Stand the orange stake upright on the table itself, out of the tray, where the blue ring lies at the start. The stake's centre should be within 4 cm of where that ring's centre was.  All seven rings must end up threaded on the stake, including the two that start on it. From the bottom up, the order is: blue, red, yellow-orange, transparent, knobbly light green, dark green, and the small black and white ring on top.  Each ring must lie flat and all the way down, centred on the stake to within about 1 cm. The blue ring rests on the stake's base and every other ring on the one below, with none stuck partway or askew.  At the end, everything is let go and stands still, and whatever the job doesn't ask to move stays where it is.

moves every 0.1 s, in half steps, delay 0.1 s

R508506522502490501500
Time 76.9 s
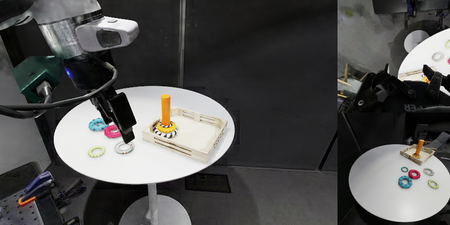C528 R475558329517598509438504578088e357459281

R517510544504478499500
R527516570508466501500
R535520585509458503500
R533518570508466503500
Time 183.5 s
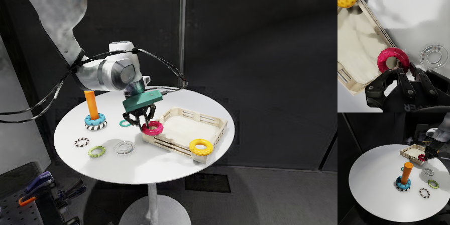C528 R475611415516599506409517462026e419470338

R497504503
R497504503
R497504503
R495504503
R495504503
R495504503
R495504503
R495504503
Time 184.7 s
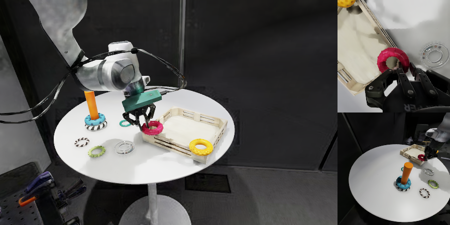C528 R475612415517598506409518464026e419470339

R499504497
R499504497
R499504497
R499504497
R499504497
R499504497
R499504497499500502527
R499504497499500502527
R499502497499500502527
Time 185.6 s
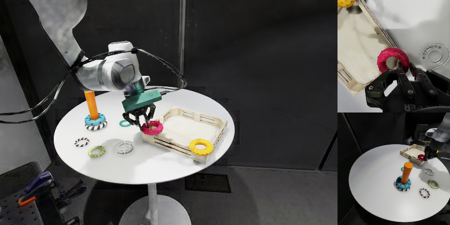C528 R475612415517598506409518464030e419470339

R500500500499500502519
R498466499502500501509
R496436501
R489414501501500498500
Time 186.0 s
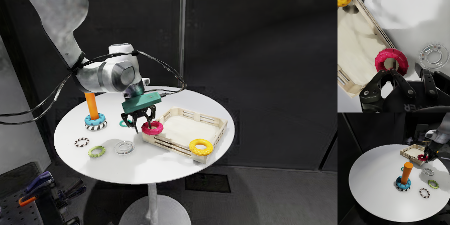C528 R474613415516599505408517464053e419471339

R480400497499500496500
R475408494495500484500
R470424490493502470500
R465440490491504459500
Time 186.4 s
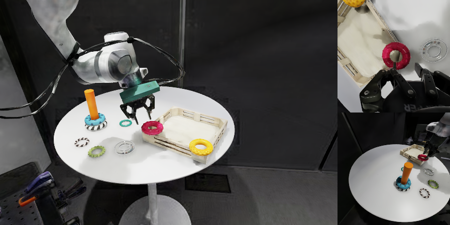C528 R474604418520598507409521463052e415468337

R463448492490504454500
R466450495493504451500
R473448497494506449500
R480448496493506447500
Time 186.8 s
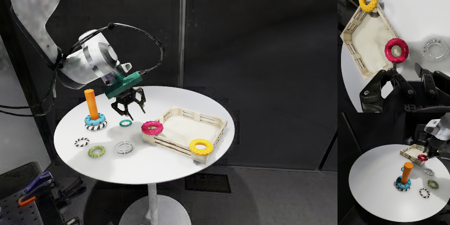C528 R469600421540591504416539462052e407465339

R484448497493506447500
R489454496494506447500
R491458497495506446500
R493468496501506448500
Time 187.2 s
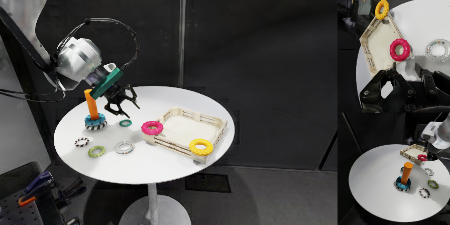C528 R464596422565576501430560461052e399465342

R490480492506506451500
R489502484518506460500
R489518475529506465500
R494532466536506468500
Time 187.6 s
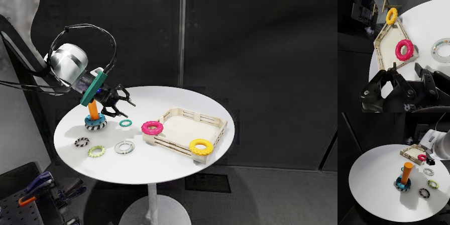C528 R462595423579561502444574464052e395466346

R497540459540506469500
R501526466528506478500
R501524471528506478500
R505516479530504479500
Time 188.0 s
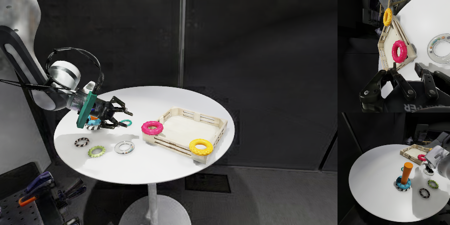C528 R460604418587548511454587481052e394470352

R506510481526504479500
R514508484516502484500
R520504490508502488500
R525498494504502493500
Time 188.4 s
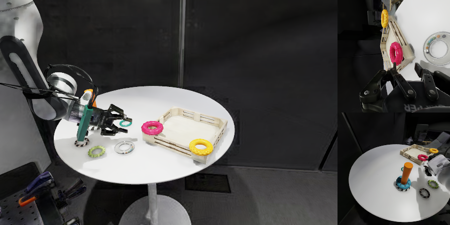C528 R460609416590541515460591492052e393474357

R526494498502502494500
R525492500502502494500
R523494501
R523498499
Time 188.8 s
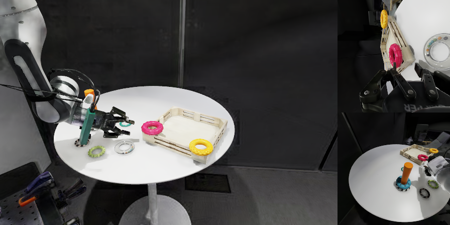C528 R463611415591539516461592494052e394476358

R523498499
R519494500
R515490501
R513488500
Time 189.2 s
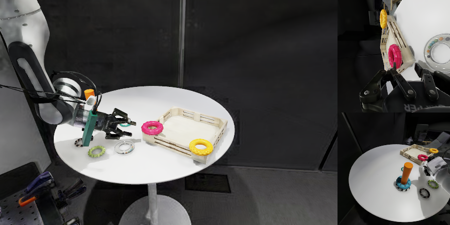C528 R464612415591539516462592494052e395477360

R511486499
R511486499
R511486497
R511486497
R511486497
R511486497
R511486497
R509486499
R506486500
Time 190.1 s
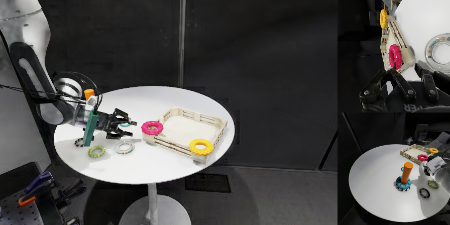C528 R465612415591538515462592494052e395478360

R500490500
R497490501
R496490501
R496490501
R496492501
R496492499
R496490499
R496492499
R496492499
R496492499
R512496502
R523500506
R534502507
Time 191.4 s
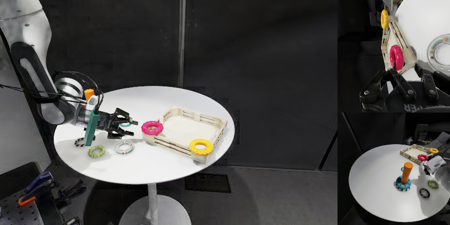C528 R467612416591538515463593495052e396478360

R534506507
R529510508
R523510508
R519510506
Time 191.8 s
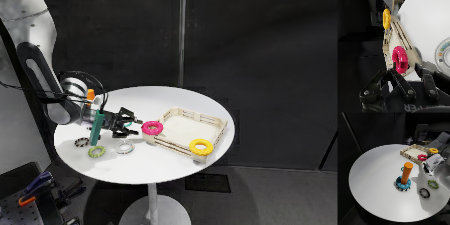C528 R472611416592536515464593495052e398478360

R515510507
R515510505
R515510505
R513510504
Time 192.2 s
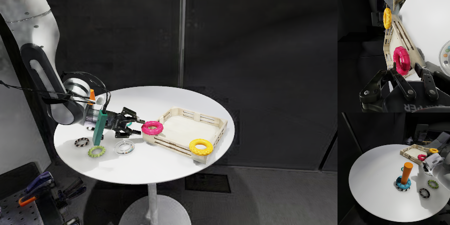C528 R474611417592536515465593496052e399479360

R509510505496498505500
R505512504496498505500
R501512503496498505500
R501510504496498505500
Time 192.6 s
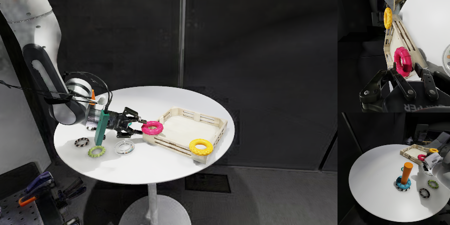C528 R475611417592535515465594496052e399479360

R501510504496498505500
R501510504496500505500
R501510504496500505500
R501510504496500505500
R501510504496500505500
R501510504496500505500
R501508503
R500506500
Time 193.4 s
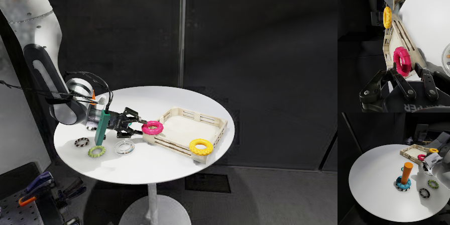C528 R475612417592537515464593495052e400480361

hold
hold
hold
hold
R499500497500500500460
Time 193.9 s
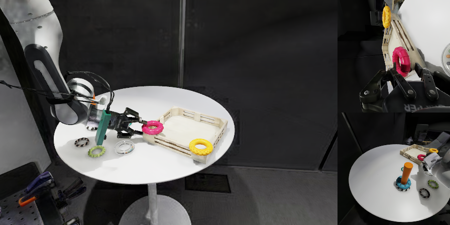C528 R476612417591537515463593494052e400480361

R499500497500500500460
R499500497500500500460
R501498498500500500461
R501498498500500500471
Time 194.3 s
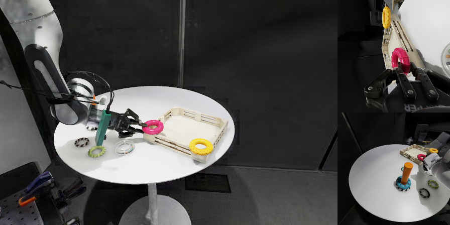C528 R476613417591538515463593494029e400480361

R499500497500500500472
R499500497500500500472
R499500497500500500472
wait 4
R499472497
R498444499
R479416506500496500490
R459394509500492500490
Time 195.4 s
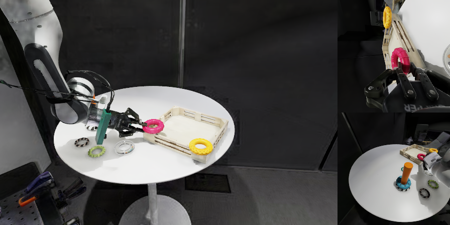C528 R476612418591538515463593493028e400479360

R435398512500488500490
R413408513500484500490
R405422512500484500490
R403432512500482500490
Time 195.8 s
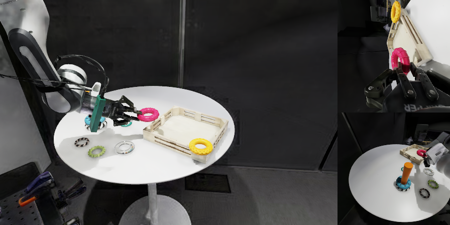C528 R469599423590538521463593491028e396471352

R407434513501482498490
R410434512501482498490
R411434512501484498490
R411432512501484498490
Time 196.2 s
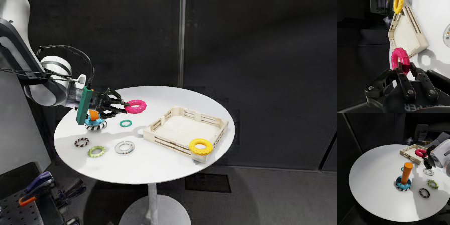C528 R457593426588538528463592488028e391466347

R413432513501484498490
R413432513501482498490
R413432513501482498490
R413434513501482498490
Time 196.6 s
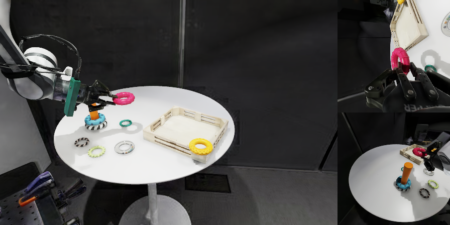C528 R443585432585539537464592485028e387462340

R413434513501482498490
R413434513501482498490
R415434514501482498490
R415436514501482498490
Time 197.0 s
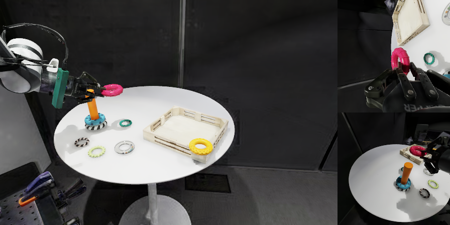C528 R431577436581539544466592482028e384459334

R415436514501482498490
R416438512501484498490
R416442512501482498490
R420448511501482498490
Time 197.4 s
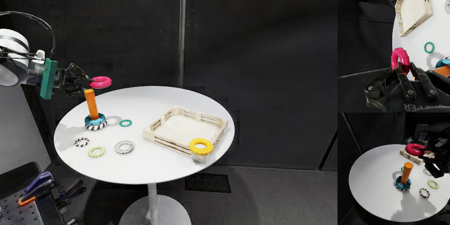C528 R418570441576539552468592479028e381457329

R432456509501484498490
R443462506501486498490
R458470501501490498490
R472486497
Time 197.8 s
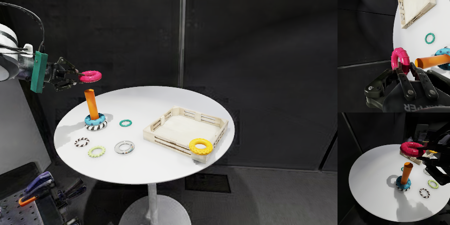C528 R409566443572539557470592476028e380456325

R481500494
R487508494
R489514494
R489516496
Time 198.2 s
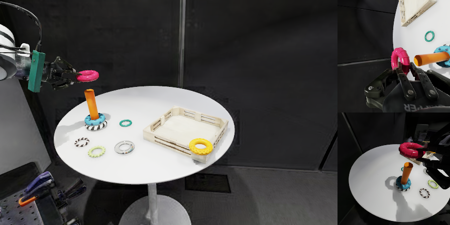C528 R406566444571539559470592475028e379456325

R488516498
R487516500
R489510501505502497490
R493504502508502496490
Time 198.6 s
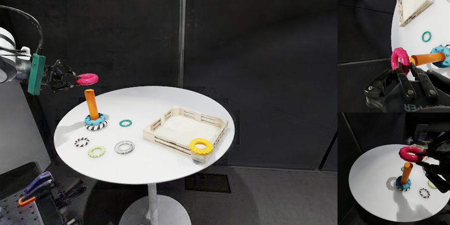C528 R405569443570540559470591473028e379456327

R494496504508502496490
R496490505508502496490
R496488507508500496490
R496488505508500496490
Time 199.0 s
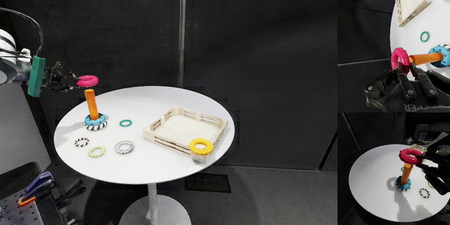C528 R405571443570541558469591473028e379456328

R496488505508500496490
R496488505508500496490
R496488505508500496490
R496488505508500496490
R496488505506500494490
R496492505506500496490
R497496503
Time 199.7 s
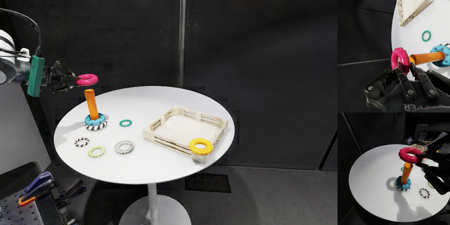C528 R404569443571539559470592475028e379456328

hold
hold
hold
R502514501
R500528500
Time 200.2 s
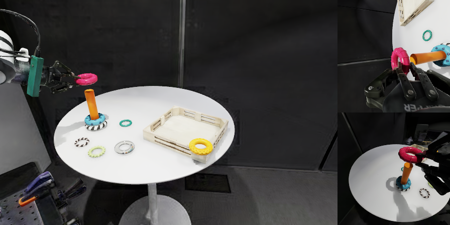C528 R404569444571538559471593476028e379457328

R501540498
R501546498
R500546500
R499546502
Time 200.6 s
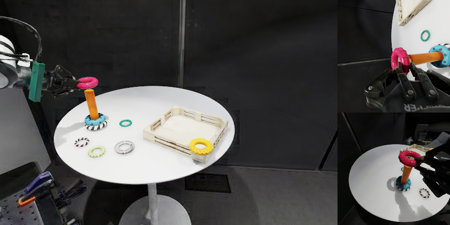C528 R404573443571538560471593476028e379458331

R499542504
R499542504
R499540504
R501540504
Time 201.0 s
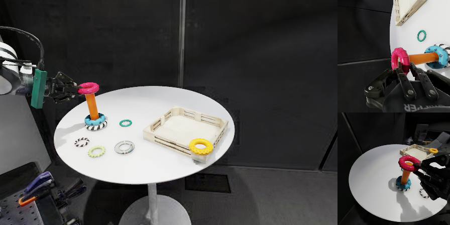C528 R404580443571538560471593476028e379460336

R501540504
R501542504
R501556504
R501572504
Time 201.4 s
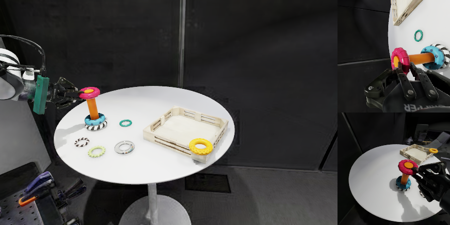C528 R404586443571537560471593476028e379463342

R501582504
R501584504
R501570504
R501560504
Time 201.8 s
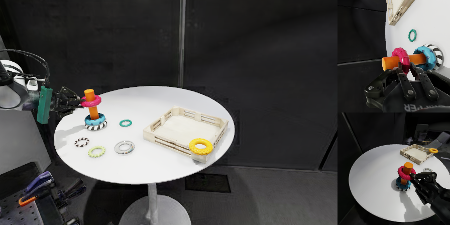C528 R404597443571537560471593476028e378468349

R501548504
R503538505
R503532505
R503526503
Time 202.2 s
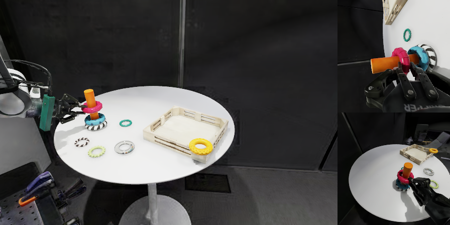C528 R404603443571537560471593476028e378472355

R504524501
R502522501
R502522501
R502522501
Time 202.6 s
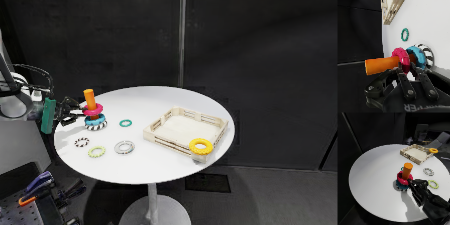C528 R404607443571537560471593476028e378474358

R502516501
R504512501
R504506499
R504504499
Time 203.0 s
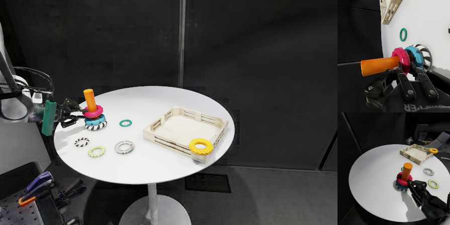C528 R404609443571537560471593476028e378476359

R504502499
R504502499
R504502499
R504502499
R504502499
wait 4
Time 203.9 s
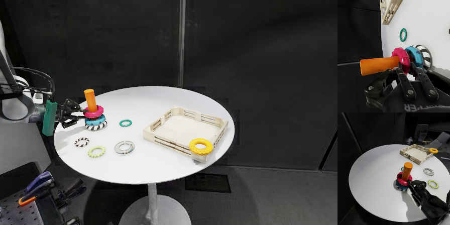C528 R404609443571537559471593476028e378476359

hold
R498500499500500500514
R498500499500500500509
R498500499500500500509
hold
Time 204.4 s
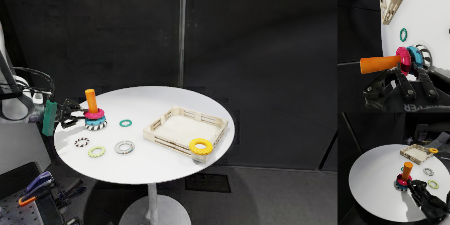C528 R404609443571537560471593476036e378476359

R492500491
R484500484
R473498474
R468496464
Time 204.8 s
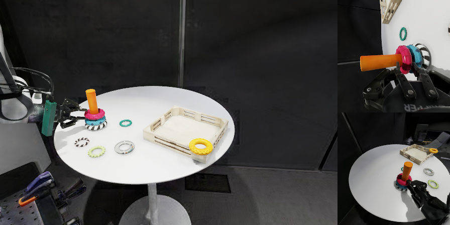C528 R403610443571537560472593476037e377476359

R480488447500506500516
R497482434500508500516
R534476429501510498513
R564472429501512496500
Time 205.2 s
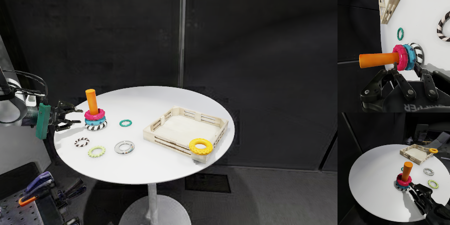C528 R399610440570537560472593476049e376476359

R584470431501512496500
R571474446501510498500
R574474449501508498500
R576476450501508498500
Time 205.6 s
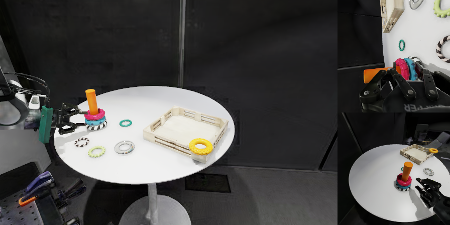C528 R409609432575535556472594478053e378474357

R585476446503508499500
R568478453502506501500
R571478452502506501500
R572478450503508499500
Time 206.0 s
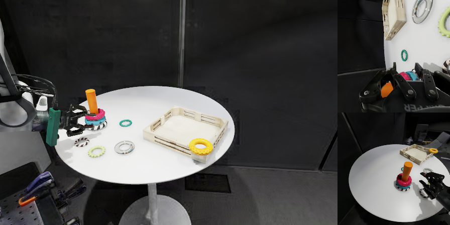C528 R421608426577534554473594480053e381472355

R582478445503508499500
R566478453500506500500
R569480451501506498500
R572480450503508499500
